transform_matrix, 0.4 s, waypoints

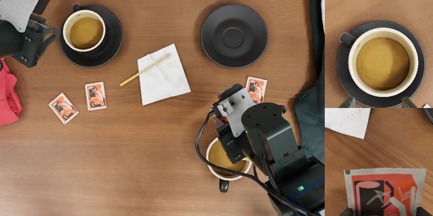R 307 -62 97, 47 33 -82, 54 -84 -3, 43. L 467 288 182, 47 -32 -82, -54 -84 2, 33. Camera 265 32 718, 10 7 -99, 1 -100 -6
right matrix: 0.696 0.545 0.468 0.307 0.431 -0.838 0.334 -0.062 0.575 -0.031 -0.818 0.097; gripper: 0.043
left matrix: 0.700 -0.542 0.465 0.467 -0.436 -0.840 -0.323 0.288 0.566 0.023 -0.824 0.182; gripper: 0.033

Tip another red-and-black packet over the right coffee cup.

right matrix: 0.476 0.593 0.649 0.256 0.333 -0.805 0.491 -0.069 0.814 -0.018 -0.581 0.131; gripper: 0.028
left matrix: 0.700 -0.541 0.465 0.467 -0.436 -0.840 -0.322 0.288 0.565 0.023 -0.825 0.182; gripper: 0.034
